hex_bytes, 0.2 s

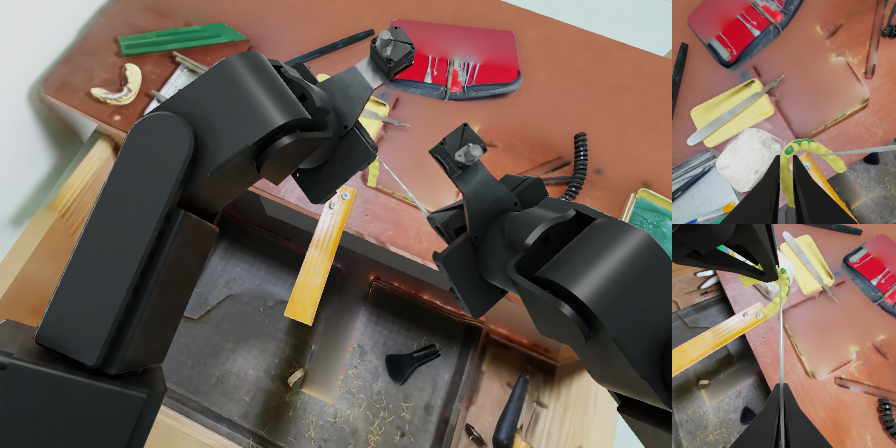R 97 442 130, -38 80 46, 77 0 64, 2. L 13 451 211, 38 88 28, 58 1 -82, 9. Camera 525, 1 96 28, 100 -1 0

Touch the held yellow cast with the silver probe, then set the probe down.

805800807800800800FFF800800800800800800FFF
